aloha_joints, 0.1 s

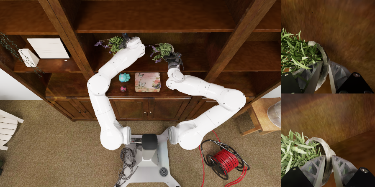R joints 51 -40 -39 -123 138 -26 -60, 591 -182 466, 97 -10 -21, -17 -93 -34, 14. L joints 140 73 -154 -68 -161 4 71, 691 166 498, 79 34 -51, 48 -86 18, 12. Camera -187 41 1264, 49 1 -87, 0 -100 -1
[2.451, 1.273, -2.679, -1.188, -2.804, 0.064, 1.245, 0.14, 0.883, -0.694, -0.676, -2.141, 2.402, -0.448, -1.054, 0.16]

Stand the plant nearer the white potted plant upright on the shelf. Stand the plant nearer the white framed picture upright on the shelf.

[2.425, 1.219, -2.661, -1.217, -2.780, 0.238, 1.181, 0.00, 0.906, -0.641, -0.634, -2.105, 2.510, -0.398, -1.063, 0.00]
